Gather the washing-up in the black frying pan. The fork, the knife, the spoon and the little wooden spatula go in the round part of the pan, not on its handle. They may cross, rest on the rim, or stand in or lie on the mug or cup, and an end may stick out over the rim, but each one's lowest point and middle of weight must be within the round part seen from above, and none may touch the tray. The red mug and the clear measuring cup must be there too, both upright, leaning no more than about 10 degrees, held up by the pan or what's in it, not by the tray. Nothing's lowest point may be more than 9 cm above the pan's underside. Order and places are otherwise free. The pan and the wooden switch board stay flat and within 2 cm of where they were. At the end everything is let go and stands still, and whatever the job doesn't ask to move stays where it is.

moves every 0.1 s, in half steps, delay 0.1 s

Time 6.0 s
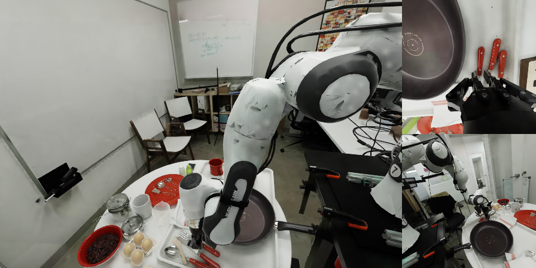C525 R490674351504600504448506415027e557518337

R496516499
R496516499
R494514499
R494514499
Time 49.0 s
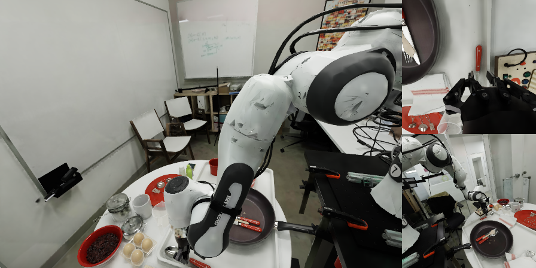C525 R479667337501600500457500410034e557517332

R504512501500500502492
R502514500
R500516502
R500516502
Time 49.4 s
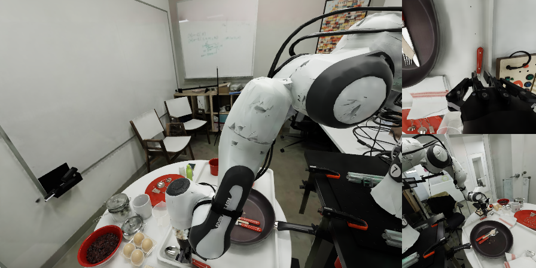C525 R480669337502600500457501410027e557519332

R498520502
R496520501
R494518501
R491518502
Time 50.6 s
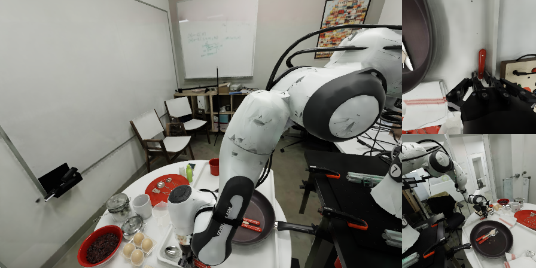C525 R481676337503600500457501410027e557524332

R491516502
R500500500500500500500
hold
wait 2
R502500500500500500473
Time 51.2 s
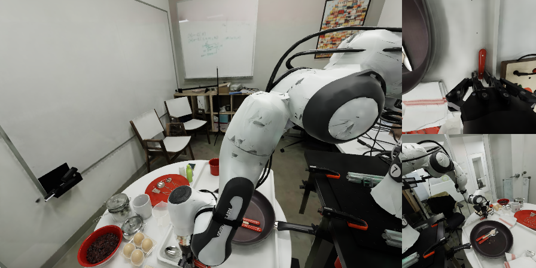C525 R481676337502600500457501410027e557525332

R502500500500500500473
R502500500500500500476
R502500500500500500484
R502500500500500500485
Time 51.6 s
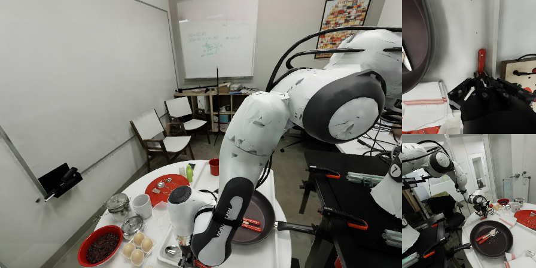C525 R481676337502600500457501410015e557523332

R502500500500500500485
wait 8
R502454500
R502408500
R511364504
R523332509
R531364507
R562400517
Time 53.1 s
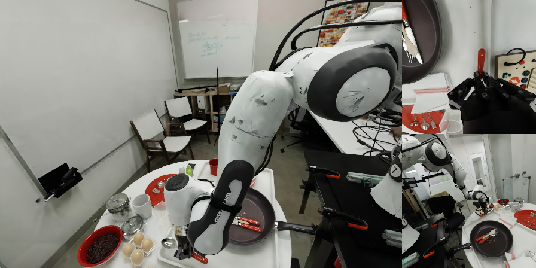C525 R479663338501600500456501410015e558514332

R588436527499494496490
R603458536498492498490
R580468529498490500490
R577472532498490502490
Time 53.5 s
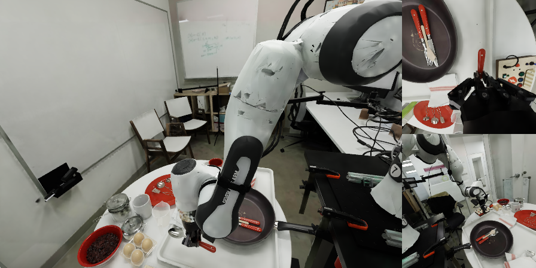C525 R490655343504600501456502410015e560501334

R577474532497488504490
R584476536497488505490
R566476524497488505490
R569476522497488505490
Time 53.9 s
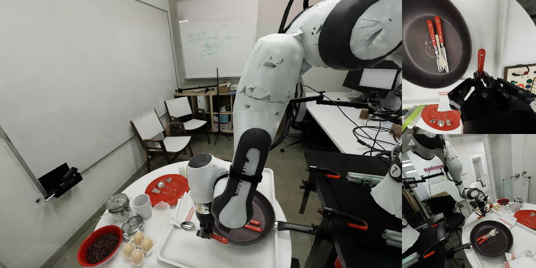C525 R500655348504600502457503410015e562496336

R571474523497486505490
R578476526495486505490
R563474519495488505490
R563476521495486505490
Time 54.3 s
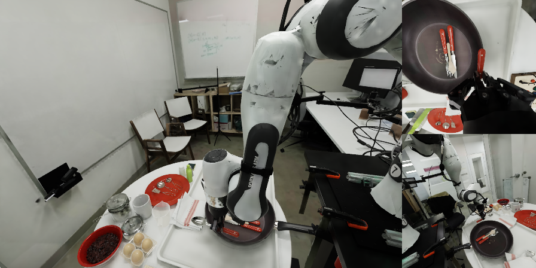C525 R512655355503600502459503409015e563493341

R566478524497486505490
R574482528497486505490
R558482518497486505490
R550504515494486507490
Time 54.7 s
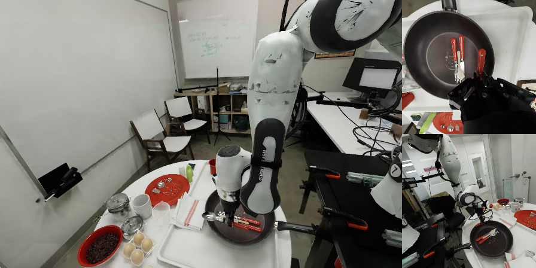C525 R521656360503600502461503408015e565491345

R541524511494488507490
R539540510494488507490
R525538505496488507490
R511544498496490507490
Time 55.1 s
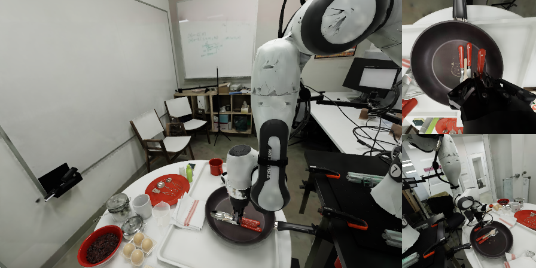C525 R531660364503600501462503407015e565494350

R495544493496490507490
R484542489497490505490
R477540491496490507490
R475536493496492507490
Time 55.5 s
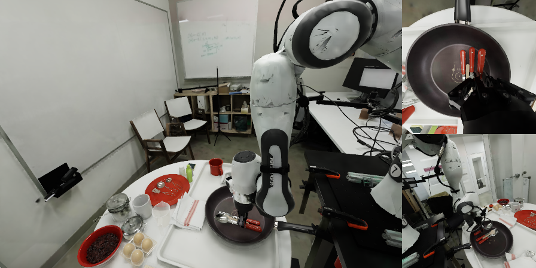C525 R533666363504600501463503407015e563499351

R475530495496492507490
R477526495496492507490
R477522495496492507490
R477522493496492507490
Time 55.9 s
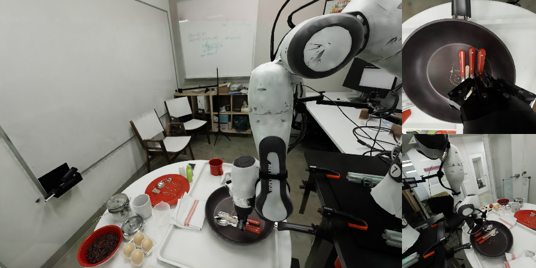C525 R533671363503600502463503407015e562503352

R477522493496492507490
R477516493496492507490
R477510493496492507490
R477504493496492507490
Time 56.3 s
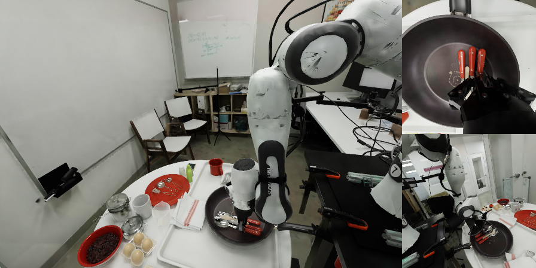C525 R533673363503600502463503407015e561506352

R477502493496492507490
R483500494497494505490
R490500498497496504490
R494500499
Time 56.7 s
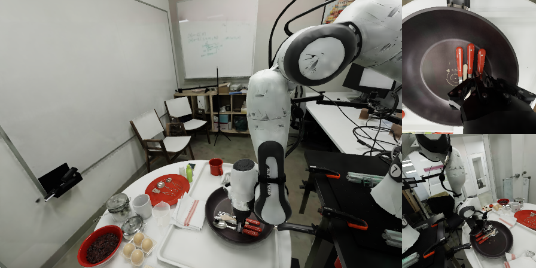C525 R531673363501600501465501406015e561506353

R496500497
R496500497
R496500497
R496500497
R496500497
hold
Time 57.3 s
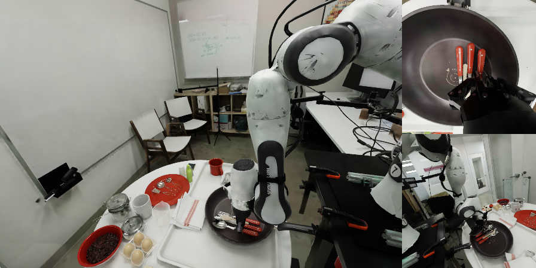C525 R531673363501600500465501406015e562506354

hold
hold
R498500500500500500515
R498500500500500500515
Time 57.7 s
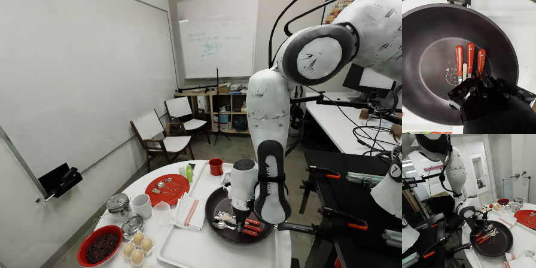C525 R530673363500600500466500406015e562507354

R498500500500500500515
R500500500500500500508
hold
hold
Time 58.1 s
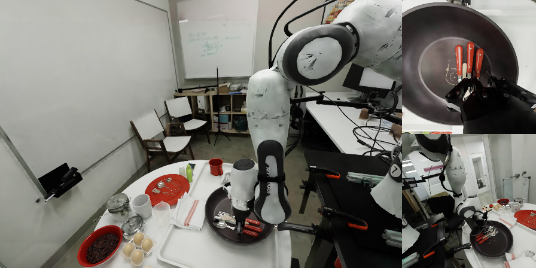C525 R530673363500600500466500406030e562506354

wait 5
R500454500
R500410500
R496366501
R496334501
R470346508498512498500
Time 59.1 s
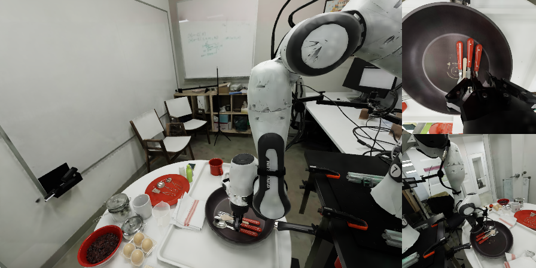C525 R526663364497600501466500406030e564498354

R445368517500522502500
R417414524499534504500
R398454528499540506500
R381486530499544506500
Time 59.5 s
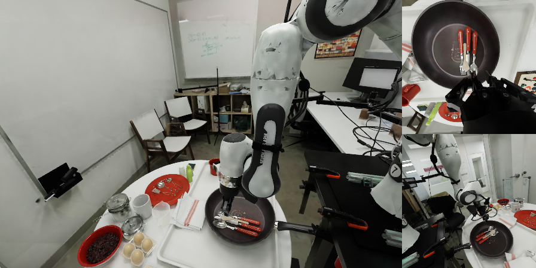C525 R514647368493600502457498410030e568487353

R367502532498544508500
R359514532500544508500
R354520533500544508500
R352522533502544509500
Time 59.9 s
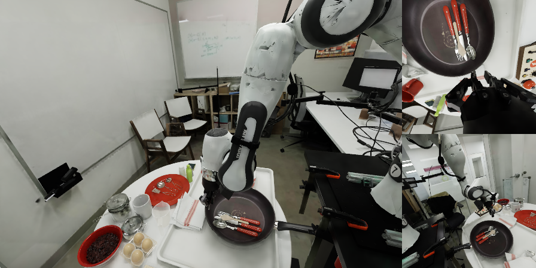C525 R494645375487599503441495419030e566492352

R348522532502544509500
R346520531502544509500
R344518531502544509500
R356518525500540508500
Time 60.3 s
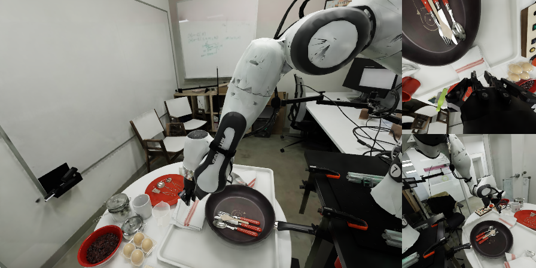C525 R474646381482598507427491433030e562504350

R367518521500536508500
R393516513501528506500
R413514504501522506500
R442512494502516502500
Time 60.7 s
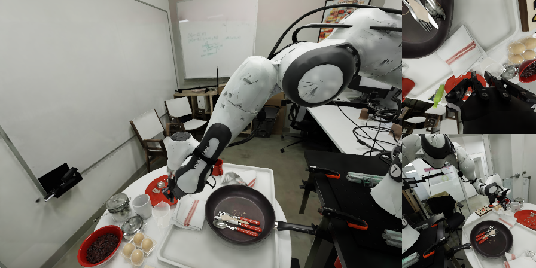C525 R460648386479597510419489442030e559514348

R462508486500512500500
R475504481498508500500
R482500480498506498500
R488498479498506498500
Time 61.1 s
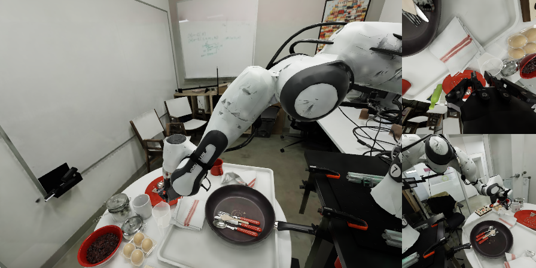C525 R455649387478597511418487445030e558520348

R490496480498506498500
R492496480498506498500
R492496480498506498500
R492496480498506498500
R492496480498506498500
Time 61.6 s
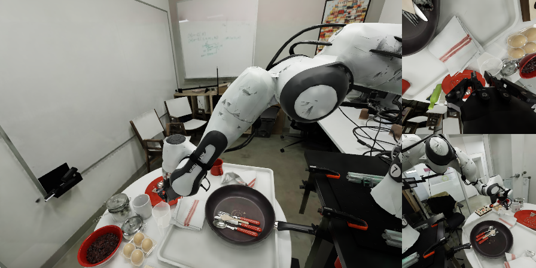C525 R455649387478597511417487445030e558521347

R493496482
R495498487
R499500494
hold
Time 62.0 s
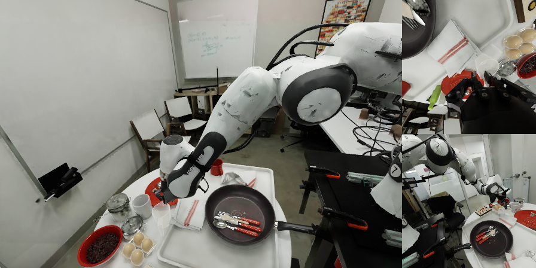C525 R454648385479597511417488446030e558521346

R503502505
R503502505
hold
hold
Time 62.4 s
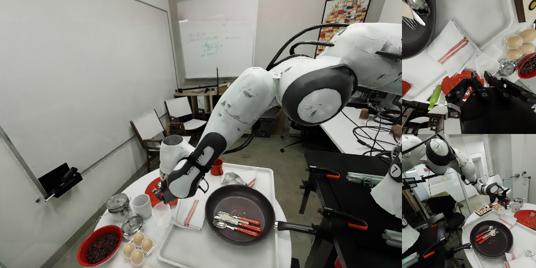C525 R454649385479597511416488446030e558521346

hold
R497518504500502500510
R493536505500502500510
R489548506500500500508
R486552507
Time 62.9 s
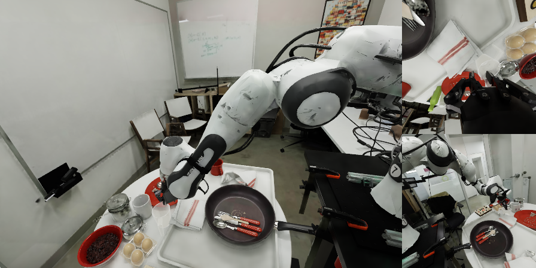C525 R454652385480597511416489447040e558524346

R486548509
R488532510
R487524512
R487518512
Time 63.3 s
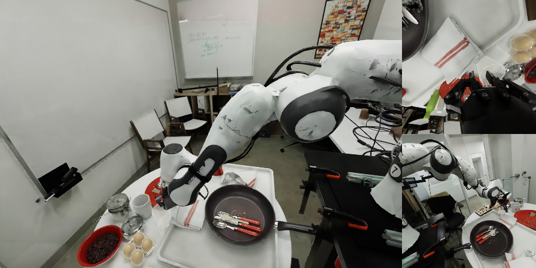C525 R453658385480597511416489447040e558532346

R488516510
R490518510
R492520511
R492520511
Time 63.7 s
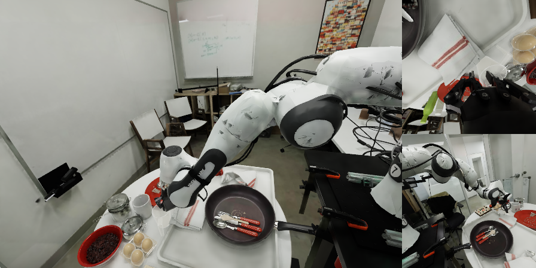C525 R452660385480597511416489447040e559535347

R494514511
R494508511
R496502511
R498500512
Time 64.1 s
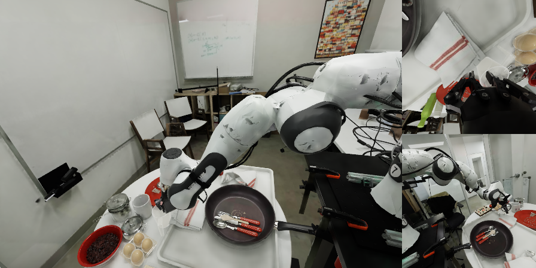C525 R451662385479597511416488447040e560539347

R498498512
R500498510
R500500510
R500500510
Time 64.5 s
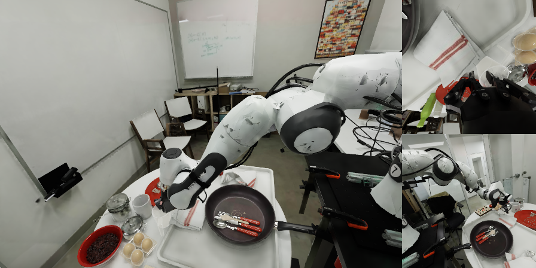C525 R451662386479597511416488447040e560539347

R500500510
R500500510
R502500511
R502500511
R500500508
R501500506
R499500506
R501500504
R501500506
R501500506
R501500506
R501500504
R501500504
R501500504
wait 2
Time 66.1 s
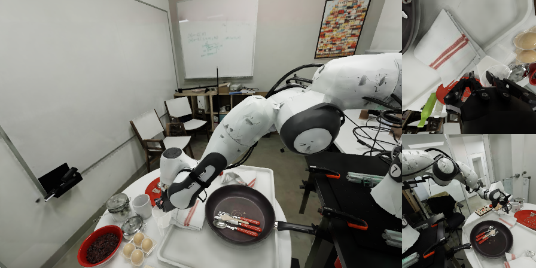C525 R451662386479597511416488447040e560539348

R500498502500500500460
R500500502500500500460
R498500500500500500462
R498500500500500500471
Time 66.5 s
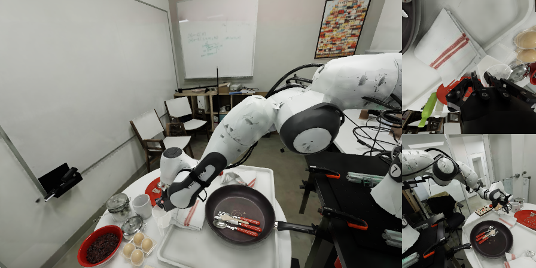C525 R451662387479597511416488447019e560540348

R498500498500500500481
R500500498500500500490
R500500498500500500493
R500500498500500500493
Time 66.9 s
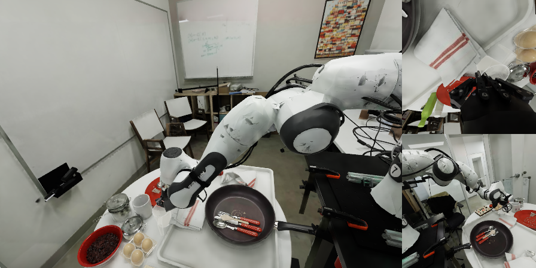C525 R451662387479597511416488447007e560540348

R500500498500500500493
hold
hold
hold
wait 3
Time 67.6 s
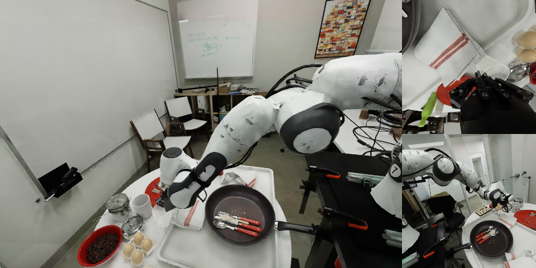C525 R451662387479597511416488447007e560540348

hold
hold
R500456500
R500410500
R510370500
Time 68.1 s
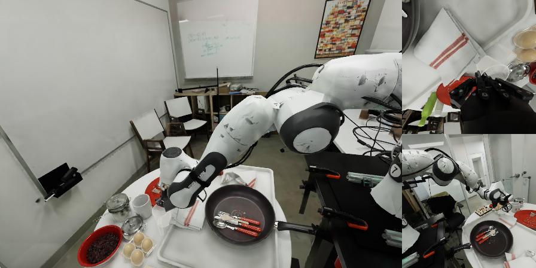C525 R450660387478597512416487447007e559535348

R522342501
R557362500
R590392500499496496493
R610426500499496494493
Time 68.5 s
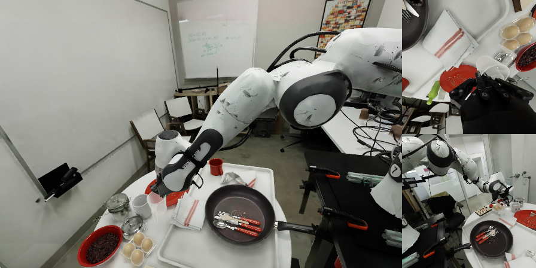C525 R450641389477597512415486449007e559519348

R626456504499496494493
R631470507499496496493
R631478509
R630478513
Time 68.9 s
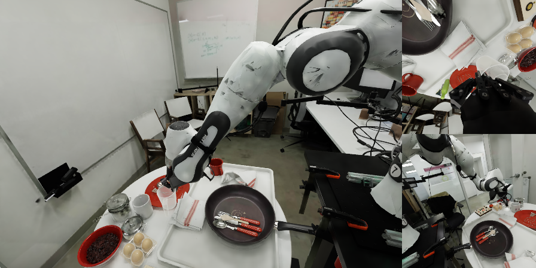C525 R462638391479597512415488448007e560506348

R628476514
R625474516
R623472515
R623472517
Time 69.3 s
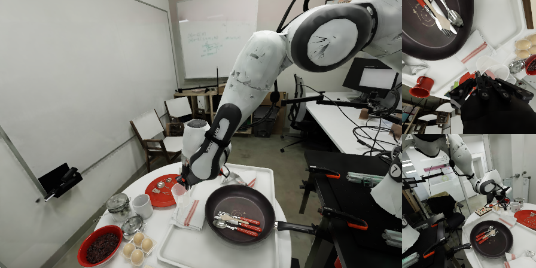C525 R480639394480597511415489448007e564496352

R623472517
R623472519
R622472521
R622472521
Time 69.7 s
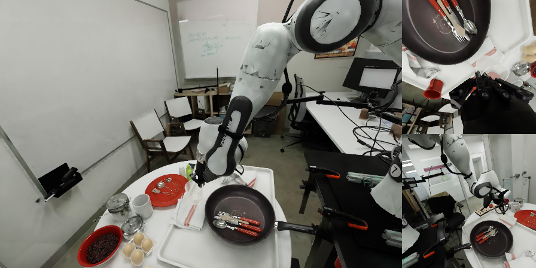C525 R493638396480597511416488448007e568490356

R622474523
R622474523
R619474525
R619482525
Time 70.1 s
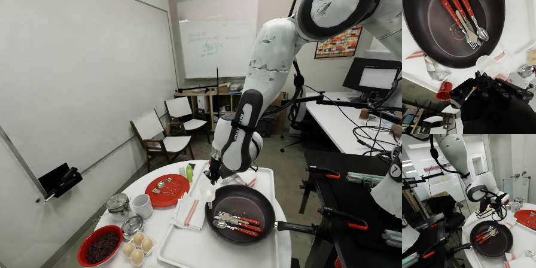C525 R509638399480597510415487448007e574485364

R617490524
R616498524
R594524520
R574546517
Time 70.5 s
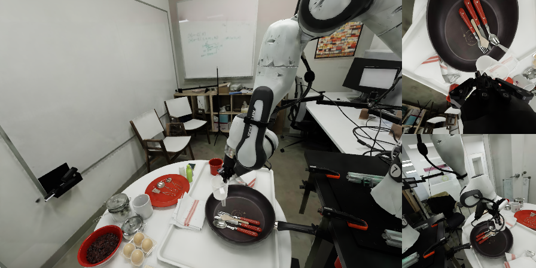C525 R524640401480597509415487449007e578484370

R554562515
R538554512506496501493
R524554513506496501493
R513550517506498501493
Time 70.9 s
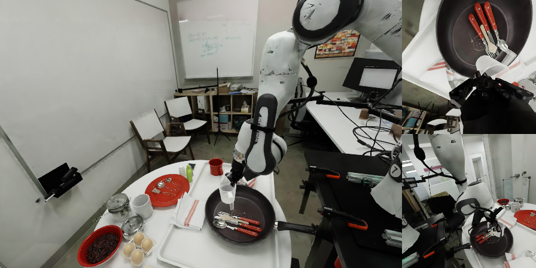C525 R530648401480597509415487448007e578489375

R506546522
R505542524
R505536526
R507530524
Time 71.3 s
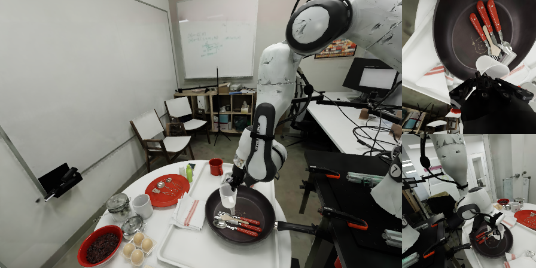C525 R530653400480597509415487448007e577494377

R507526524
R509524524
R509524524
R509522524
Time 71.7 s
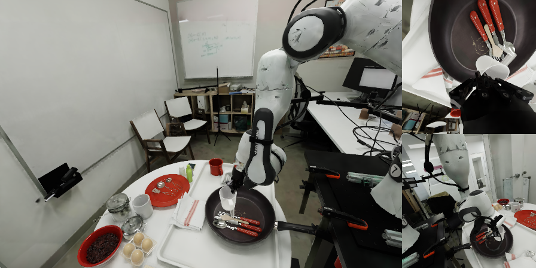C525 R529657400479597509415487448007e575498377

R509516524
R511510525
R511506525
R512502523
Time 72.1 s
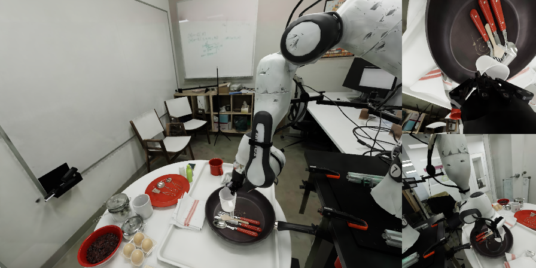C525 R529659400479597509415487448007e575500378

R512502523
R514502523
R514502523
R514502523
R514502523
R514502523
R512502521
R511502517
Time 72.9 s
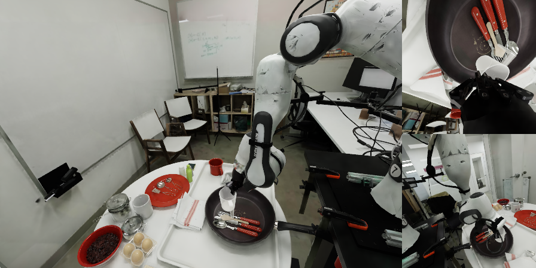C525 R529659401479597510416487448007e575500378

R506500509
R503500507
R503498505
R503498505
R503498505
R503500505
R503500505
R503500505
R503500505
R503500505
hold
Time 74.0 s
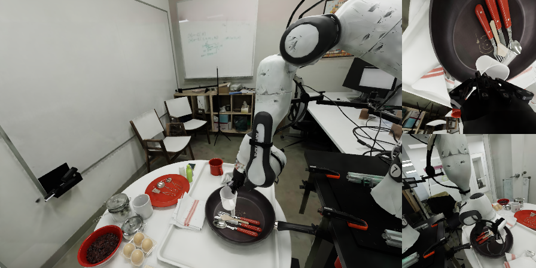C525 R530659403479597511416487447007e576501379

hold
hold
hold
R498498498500500500533
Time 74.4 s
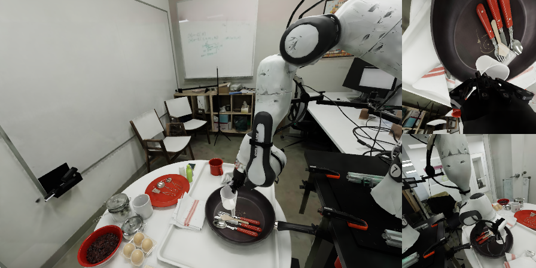C525 R531659403479597511416488447007e576501379

R498500498500500500533
R498500498500500500532
R498500498500500500523
R498500498500500500514
